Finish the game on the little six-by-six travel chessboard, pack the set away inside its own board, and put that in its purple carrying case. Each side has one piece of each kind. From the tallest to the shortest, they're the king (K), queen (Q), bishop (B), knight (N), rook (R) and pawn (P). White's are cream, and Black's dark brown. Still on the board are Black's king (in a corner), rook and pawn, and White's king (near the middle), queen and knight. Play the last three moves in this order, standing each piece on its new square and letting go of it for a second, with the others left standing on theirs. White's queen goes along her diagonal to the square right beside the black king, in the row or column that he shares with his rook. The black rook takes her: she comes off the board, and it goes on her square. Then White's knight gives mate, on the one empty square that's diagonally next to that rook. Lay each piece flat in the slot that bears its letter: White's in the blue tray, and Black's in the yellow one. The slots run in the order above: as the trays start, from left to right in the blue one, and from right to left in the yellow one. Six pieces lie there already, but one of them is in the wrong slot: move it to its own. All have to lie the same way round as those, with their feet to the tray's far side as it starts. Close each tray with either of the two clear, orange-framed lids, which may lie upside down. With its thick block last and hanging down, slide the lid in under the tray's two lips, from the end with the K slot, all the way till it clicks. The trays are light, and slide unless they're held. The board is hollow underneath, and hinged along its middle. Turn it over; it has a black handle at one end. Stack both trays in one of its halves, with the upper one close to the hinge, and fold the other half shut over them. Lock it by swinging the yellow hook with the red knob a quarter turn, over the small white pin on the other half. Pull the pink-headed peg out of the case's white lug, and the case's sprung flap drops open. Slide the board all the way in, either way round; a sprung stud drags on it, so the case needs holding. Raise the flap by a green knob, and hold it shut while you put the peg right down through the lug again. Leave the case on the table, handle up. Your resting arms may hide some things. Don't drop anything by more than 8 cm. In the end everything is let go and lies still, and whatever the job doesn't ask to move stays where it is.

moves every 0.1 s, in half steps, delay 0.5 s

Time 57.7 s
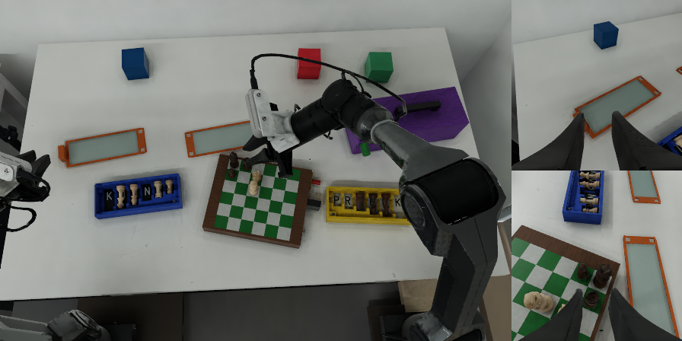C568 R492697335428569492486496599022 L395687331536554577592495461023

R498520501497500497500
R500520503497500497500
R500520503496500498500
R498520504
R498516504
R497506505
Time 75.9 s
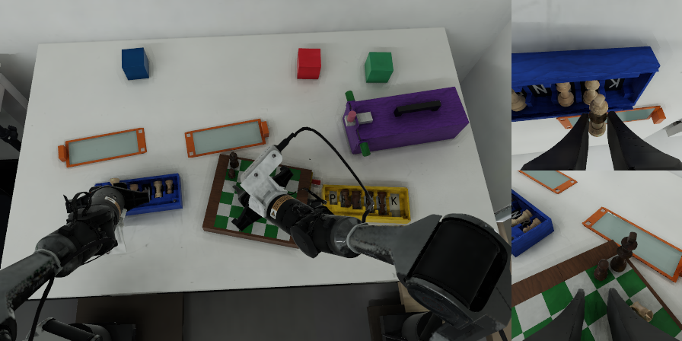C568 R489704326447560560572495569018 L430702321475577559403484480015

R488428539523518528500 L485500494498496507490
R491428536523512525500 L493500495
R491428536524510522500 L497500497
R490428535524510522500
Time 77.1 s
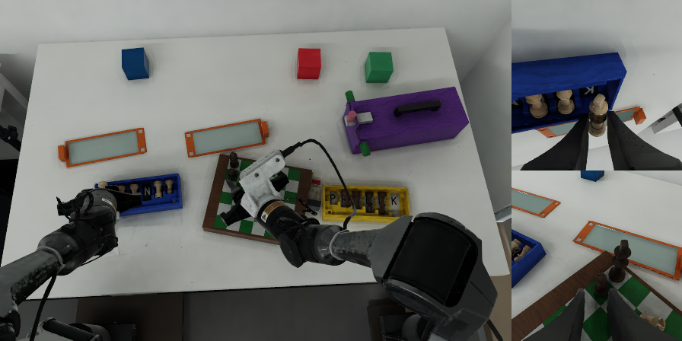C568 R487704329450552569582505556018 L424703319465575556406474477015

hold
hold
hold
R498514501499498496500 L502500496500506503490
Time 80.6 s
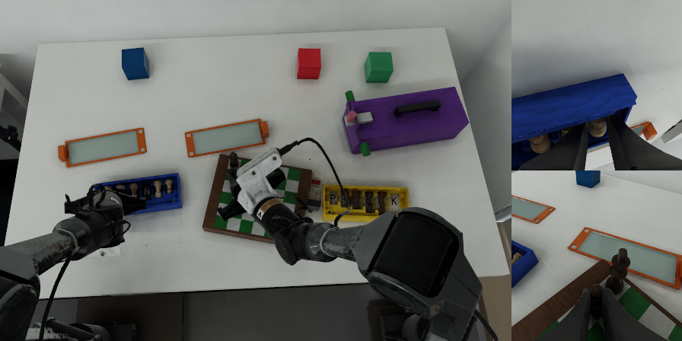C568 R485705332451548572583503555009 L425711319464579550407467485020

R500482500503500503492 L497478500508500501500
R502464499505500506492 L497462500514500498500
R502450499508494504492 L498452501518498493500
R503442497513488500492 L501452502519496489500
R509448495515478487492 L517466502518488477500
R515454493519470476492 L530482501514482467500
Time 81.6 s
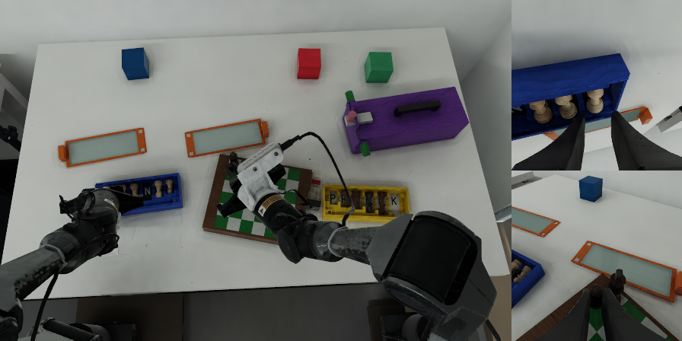C568 R485698333447544573582502558009 L425704320467575557406473481022

R541488487523470462492 L559490508509476448505
R544492487522472461492 L560488510508478447500
R548496486522474461492 L564486512506478445500
R551500486519476461492 L566484513506478445500
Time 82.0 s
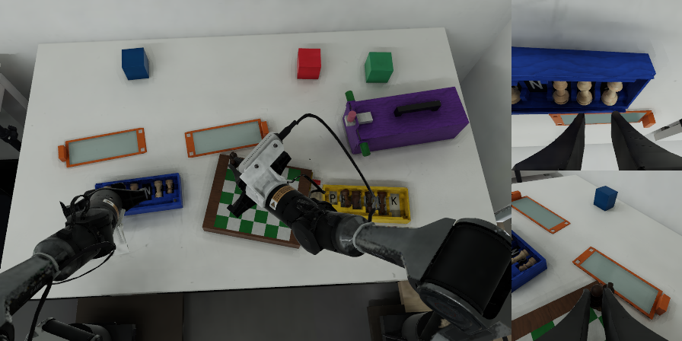C568 R487691332441545567569485571009 L430702320475577558405492469023

R554506486519476461492 L568482516506476445500
R554510486518476459492 L569478518505476444500
R555516485518478459492 L573476519504476445500
R555518485517478457492 L575476518503478448500
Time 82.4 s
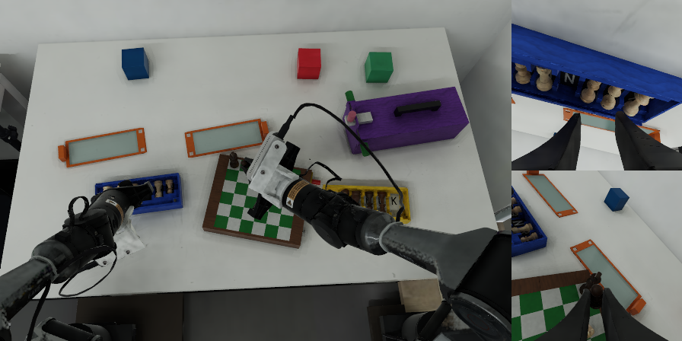C568 R492688330439548563553466578009 L435701320483580558410511458029

R557522484514480457492 L565478519504482458500
R558526485514480457492 L555480519505486465500
R558530485513480456492 L549482519506492461500
R558532485513480456492 L548482517507498455500
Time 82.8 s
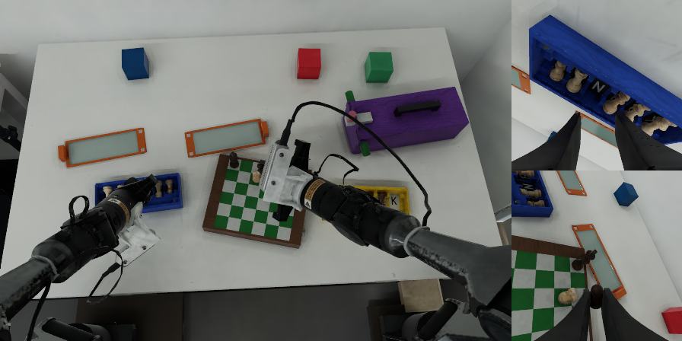C568 R501687328441554559529446579009 L441701320494582557423533445029

R558534485511480457492 L548482517505498456500
R558534485509480458492 L544484513502496462500
R548532486507484465492 L556484511496492461500
R538530489504488473492 L565484509491486455500
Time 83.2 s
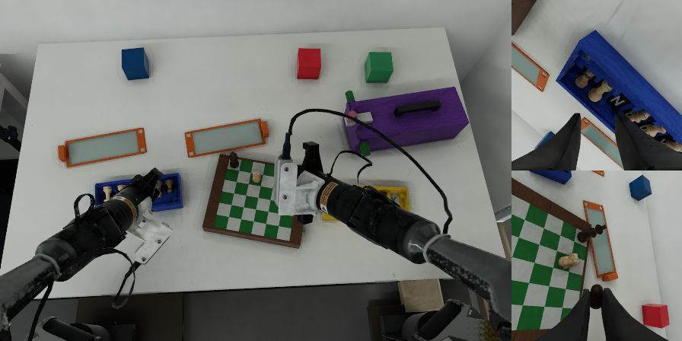C568 R509688326446561558506434575009 L447700321501583556436543437029

R532528492495496473492 L574482511491482448500
R532530492488506471492 L580478512491482442500
R533528493490504469492 L580478512490482441500
R530524493494498474492 L580476512488480439500
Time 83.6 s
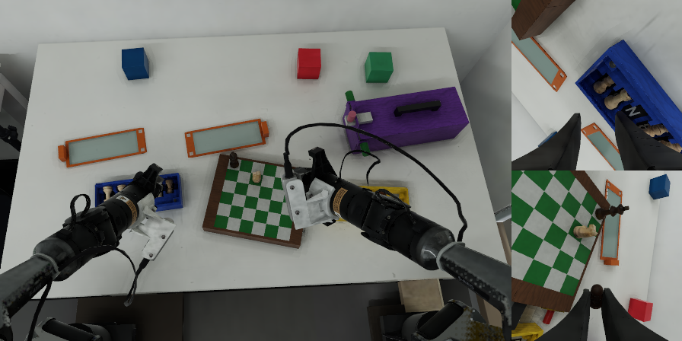C568 R516690325451565558484428567009 L449699323509580559444553436029

R535530489497488471492 L581472513488478439500
R543534485500482469492 L582470515490480438500
R550538485502480462492 L584466516489480436500
R551544481500478456492 L585464518489480436500
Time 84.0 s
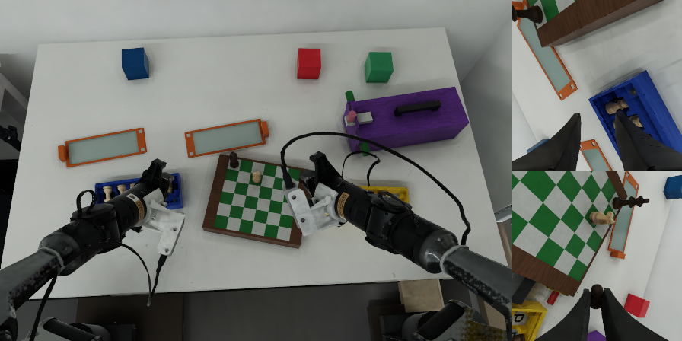C568 R520692324457569558469429563009 L456699323519581556463559428029

R550546482500478453492 L585460518487480435500
R548546483500476450492 L585458518487480435500
R546546483500476450492 L586456519487480435500
R544546481497478450492 L586454519487480435500
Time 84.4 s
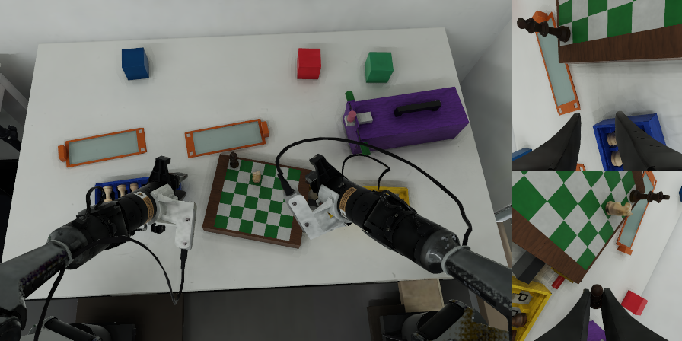C568 R524694324462573557455432557009 L463699324530580552486558420029

R544548481497478450492 L586450519486482433500
R544552481496476449492 L585448521488482432500
R544552481496474446492 L586444522488482432500
R544552481498474444492 L586440522488482432500
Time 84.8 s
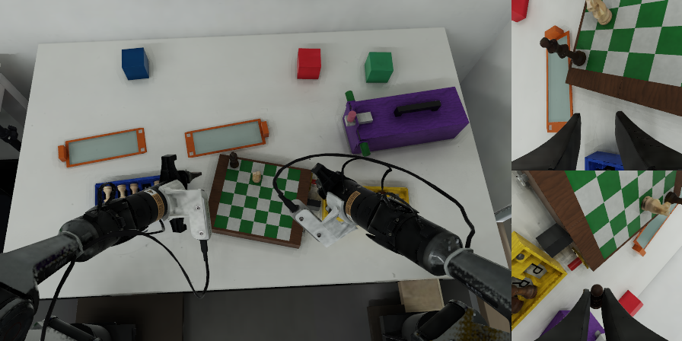C568 R529696323468576556436439547009 L469700324540577550506552415029

R543548483496476446492 L582438523487482435500
R541544484497480450492 L576438523491486440500
R541540487497484456492 L568436522495488444500
R539534488496490464492 L555436519501492455500
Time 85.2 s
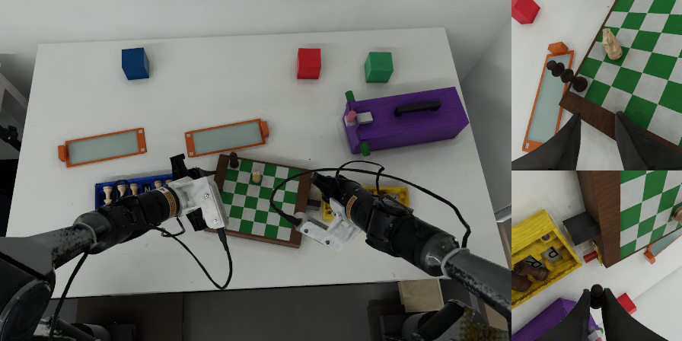C568 R533698323476579556420451534009 L477701325551572546527538411029

R541534490497494466492 L551436520504492458500
R541534490496494467492 L548434520505494459500
R541534490496494464492 L549434522505494459500
R541532490496494464492 L551432520504494458500
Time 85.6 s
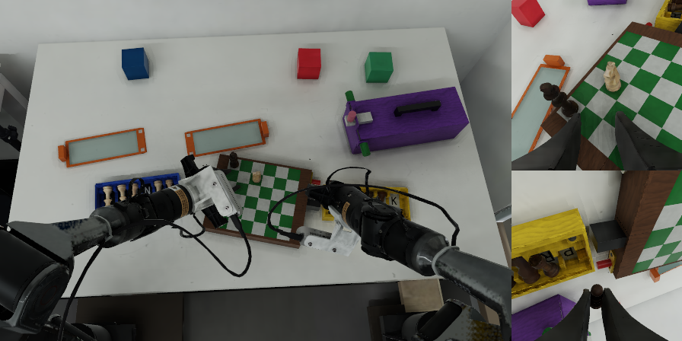C568 R534702321482582555407468518009 L486701325562566544544517412029

R542530491498494463492 L551432520504494458500
R543528493497496466492 L548432520507494458500
R543526495498500470492 L541432521509496464500
R543524495497502474492 L535430520513496469500
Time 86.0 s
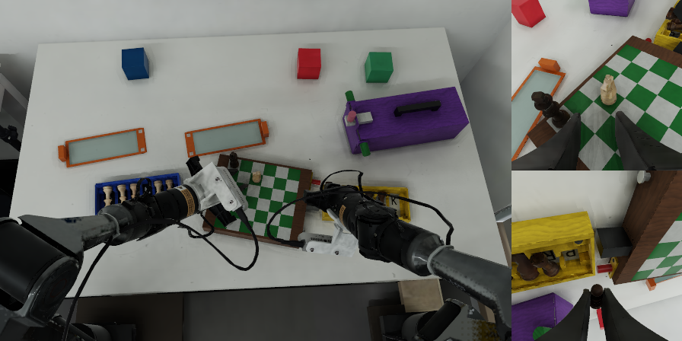C568 R534703321484582555404474510009 L489702326565563543549509413029

R542522494498504476492 L532430520514498470500
R542522494496506477492 L531432518515498472500
R542522494496506477492 L530432517515500472500
R542522494496506477492 L531432518515500472500
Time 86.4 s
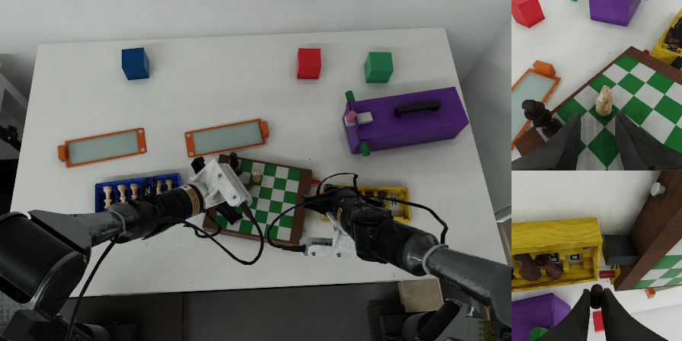C568 R534705320486583554402480504009 L492702326568560542552501415029

R537518495497506481492 L528438515514500476500
R530512496498506486492 L522450511512500480500
R522506498499504490492 L515462506508502485500
R513502500501502494492 L510472502507502489500
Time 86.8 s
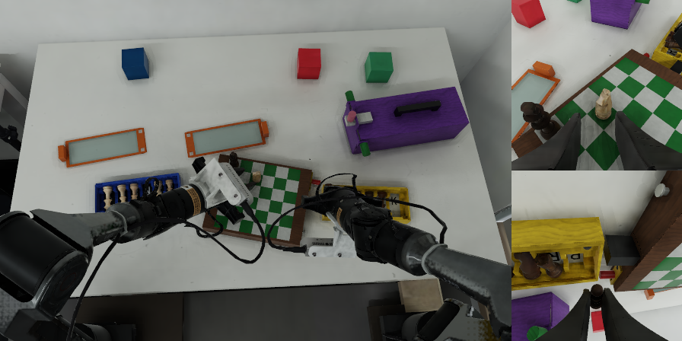C568 R534705320487583555402482503009 L493701326569559543553500415029

R506502501 L506484501503502495500
L503492500
hold
hold
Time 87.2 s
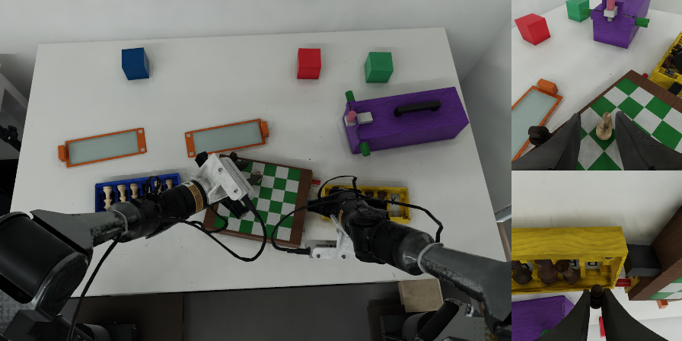C568 R538707320494584554401490505009 L495697328573552546554499416029

hold
hold
hold
hold
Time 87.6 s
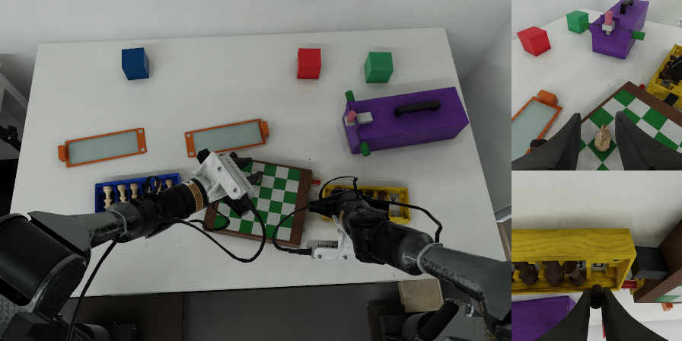C568 R540708320496584554401491505009 L496694329575548546553499415029

hold
R496502498497502500492 L499510496
R492504499 L499518493497500503500
R492508499496502498492 L499532493494500505500
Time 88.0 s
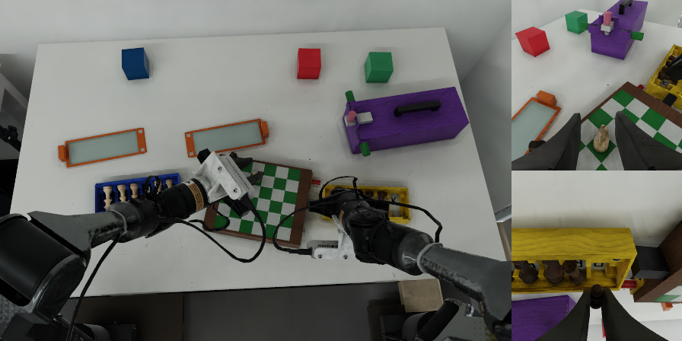C568 R540708320495584554401491505009 L497694328575548546553499415029

R490510503496500498492 L495546494491498508500
R493504504 L496542495491498508500
R494504505499500498492 L496542495491498508500
R492504506499500498492 L496542498491498508500
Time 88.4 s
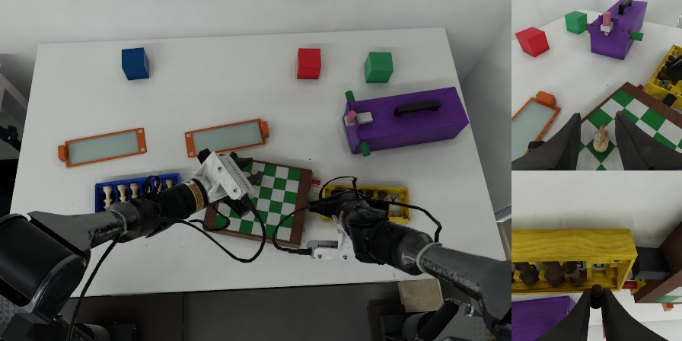C568 R540708319496585553401492506009 L497694328575548546553499415029

R494504508 L496544498491498508500
R495502507 L494538499492498506500
R495502509498500501492 L494528499494498505500
R493504514497500500492 L496520501495498504500
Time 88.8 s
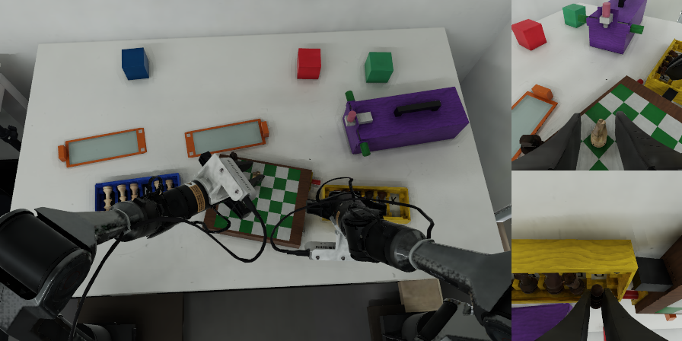C568 R539710319498586551400494506009 L497696328575550545553497415029

R492508515 L496516501
R493510514496500498492 L496516501
R495506509 L494518499
R496502508 L494514499
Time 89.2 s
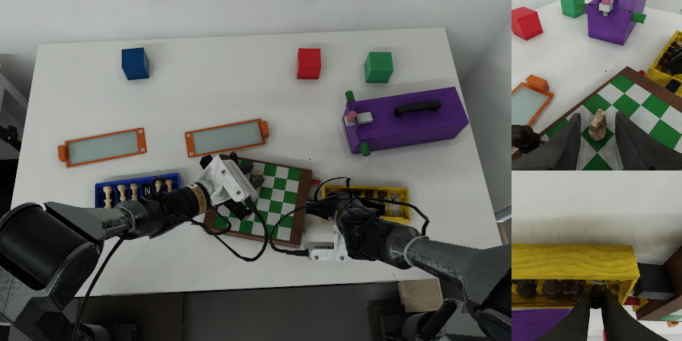C568 R540712319499587550400496506009 L497700327574552543553496415029

R495502504 L497510500
R495502504 L497506500
R497502503 L497504500
hold
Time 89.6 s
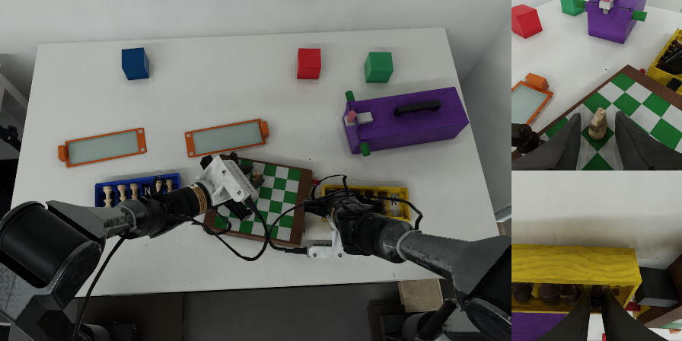C568 R539713320501587549400498505009 L497701327573553542553495415029

hold
hold
hold
hold
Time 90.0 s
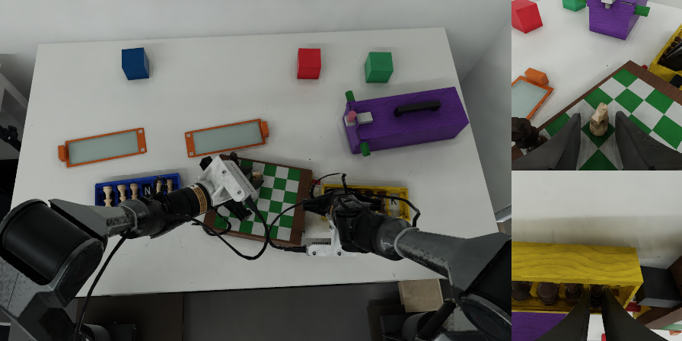C568 R539714321501588548400499505009 L496703327573554542553495416029

hold
R497500500500500500514 L500500500500500500471
R497500500500500500507 L500500500500500500471
L500500500500500500484
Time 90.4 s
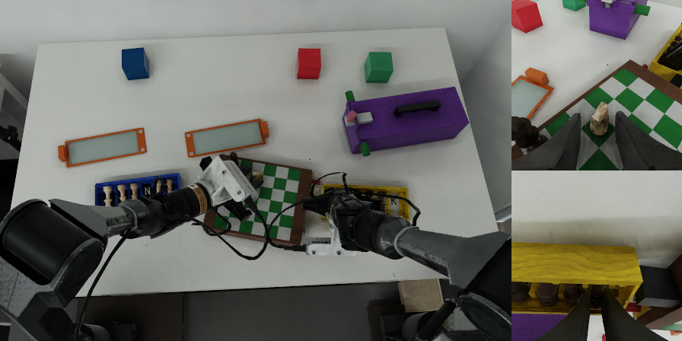C568 R539714321501588548400498506009 L496703327572554543553495416029

L500500500500500500486
L500500500500500500486
L500500500500500500486
hold
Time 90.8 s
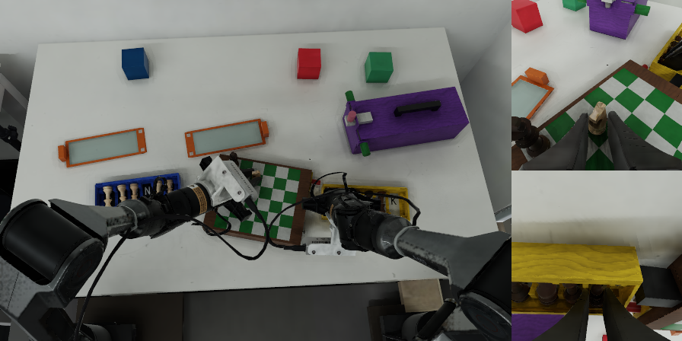C568 R539714321501588548400498506014 L496703327572554543553495416015

R500482500504500505500 L500482500503500497490
R501466502509500508500 L499466498507500496490
R498454501513502513500 L493460498513502500490
R497452500513504515500 L487460497518506506490
R490464503508512525500 L476476496521510519490
R481474505503520531500 L468488496523514530490
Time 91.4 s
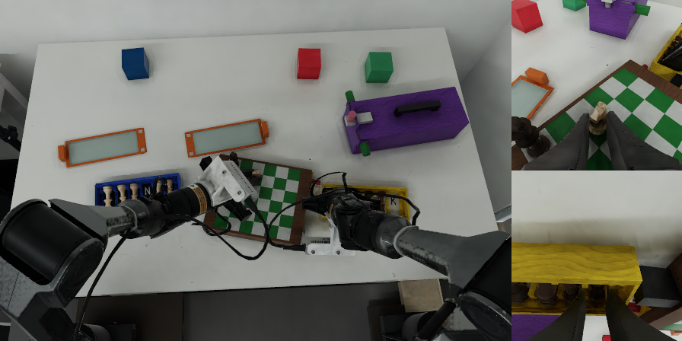C568 R539714321501588548400498506016 L496703327572554543553495416014

R472482507498526538500 L461498494526516538490
R469482510496528542500 L458502493526518541490
R465480514496530545506 L458504493526518541490
R459478516496530548506 L459506495523518540490
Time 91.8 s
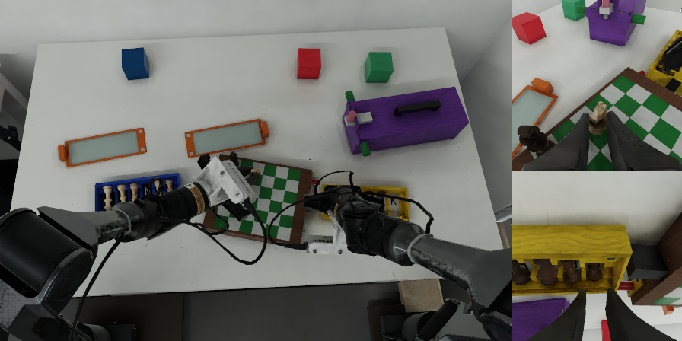C568 R538709321497585552401492506016 L496699327573552544552499415014

R457476517496530548500 L459506495523520540490
R457476517494530546500 L458508493522520542490
R456478516493528548500 L456508495522520542490
R454478517491528549500 L455510493520520543490
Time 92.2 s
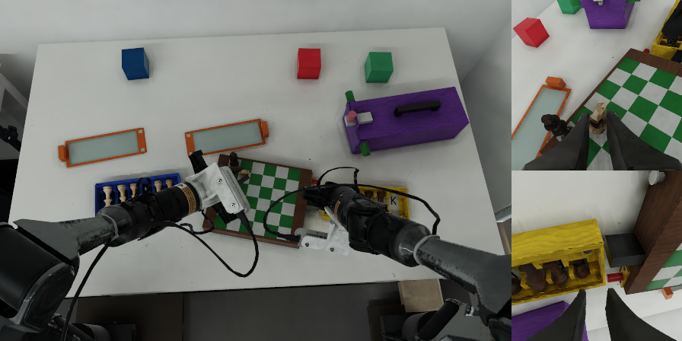C568 R535707322489585552405476520017 L490697327565560546542522412014

R452478517491528549500 L455510493520520543490
R450476518493528548500 L454512494519520544490
R449474519495528544500 L454512494519520544490
R448472522496528542500 L452512496516520544490
